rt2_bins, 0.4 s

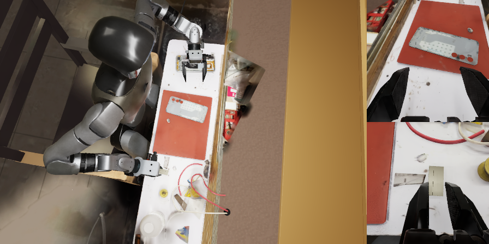R 156 -199 23, 69 14 -71, 17 -98 -2, 18. L 164 172 74, 29 -79 -53, -94 -35 1, 62. Camera 268 -267 1024, -9 26 -96, 94 33 0

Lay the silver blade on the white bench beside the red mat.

0 128 128 128 128 128 128 255 128 128 128 128 128 128 57
